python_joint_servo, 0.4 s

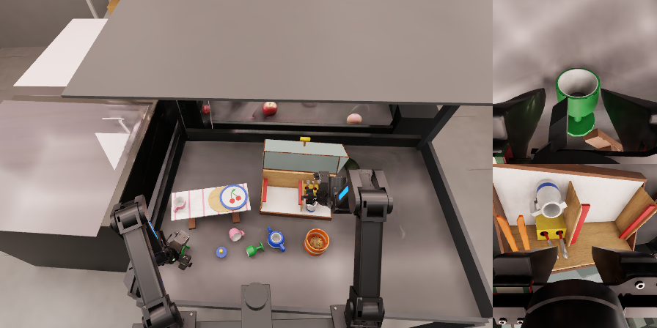R joints -5 141 63 25 -18 1, 475 -235 178, 59 26 -77, -9 96 25, 48. L joints 22 161 53 35 16 51, 297 323 20, 32 -15 -93, 51 86 4, 61. Camera -84 30 1219, 57 0 -82, -3 -100 -2
right.servo_j([-0.087, 2.457, 1.100, 0.437, -0.321, 0.026])
right.gripper.move(0.048)
left.servo_j([0.376, 2.804, 0.919, 0.603, 0.273, 0.898])
left.gripper.move(0.061)

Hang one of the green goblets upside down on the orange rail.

right.servo_j([-0.084, 2.381, 0.924, 0.532, -0.559, 0.006])
right.gripper.move(0.063)
left.servo_j([0.376, 2.805, 0.918, 0.612, 0.273, 0.895])
left.gripper.move(0.027)
